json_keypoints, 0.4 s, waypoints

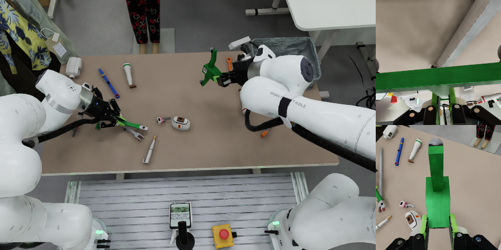R 476 -138 249, 46 58 -67, 59 -77 -26, 31. L 410 253 56, -13 -62 -77, 96 -28 7, 15. Camera -140 -8 1093, 45 -1 -89, -4 -100 -1
{"right": {"points": [419.8, -207.9, 329.2, 460.4, -118.4, 255.6, 490.8, -157.8, 242.4]}, "left": {"points": [425.1, 327.4, 148.7, 426.6, 247.8, 57.3, 393.1, 257.6, 54.9]}}

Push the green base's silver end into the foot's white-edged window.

{"right": {"points": [470.3, -194.9, 323.6, 527.5, -134.8, 236.4, 543.6, -145.8, 241.7]}, "left": {"points": [486.0, 257.7, 156.5, 507.2, 179.7, 67.2, 487.3, 179.4, 64.9]}}
